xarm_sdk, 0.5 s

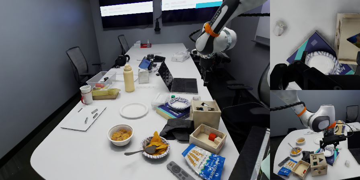R 420 -343 240, 5 -10 -99, -53 84 -11, 87. Camera 86 544 626, 67 -62 -42, -71 -70 -8
arm.set_servo_cartesian([420.2, -342.5, 240.4, -173.8, -0.7, -147.9])
arm.set_gripper_position(844)

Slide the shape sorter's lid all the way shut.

arm.set_servo_cartesian([423.8, -345.0, 240.9, -174.2, -0.4, -147.5])
arm.set_gripper_position(849)
